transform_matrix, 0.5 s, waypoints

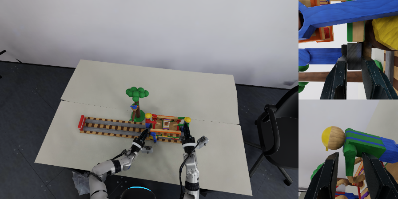R 401 -187 202, 99 13 -4, 0 -26 -97, 29. L 406 10 73, 90 -44 0, -1 -1 -100, 16. Camera 49 -21 1073, 49 3 -87, 9 -100 1
right matrix: 0.138 -0.001 0.990 0.401 -0.956 -0.260 0.133 -0.187 0.257 -0.966 -0.037 0.202; gripper: 0.029
left matrix: -0.440 -0.005 0.898 0.406 -0.898 -0.005 -0.440 0.010 0.007 -1.000 -0.002 0.073; gripper: 0.016

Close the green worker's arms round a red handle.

right matrix: 0.145 -0.001 0.989 0.401 -0.956 -0.258 0.140 -0.185 0.255 -0.966 -0.038 0.201; gripper: 0.023
left matrix: -0.440 -0.006 0.898 0.406 -0.898 -0.007 -0.440 0.010 0.009 -1.000 -0.002 0.073; gripper: 0.014
